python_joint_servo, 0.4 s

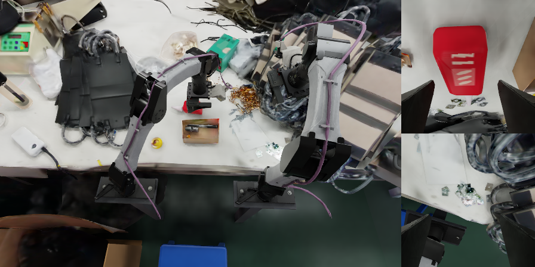R joints -11 81 94 -85 -11 -29, 251 -295 250, 35 12 -93, 34 -94 0, 86. L joints -35 136 122 -78 1 55, 368 34 53, -5 0 -100, -100 0 5, 80. Camera -198 -39 838, 47 3 -88, 4 -100 -2
right.servo_j([-0.195, 1.418, 1.647, -1.475, -0.193, -0.514])
right.gripper.move(0.086)
left.servo_j([-0.607, 2.375, 2.125, -1.365, 0.024, 0.964])
left.gripper.move(0.080)

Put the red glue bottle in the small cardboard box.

right.gripper.move(0.087)
left.servo_j([-0.607, 2.387, 2.084, -1.308, 0.025, 0.964])
left.gripper.move(0.069)
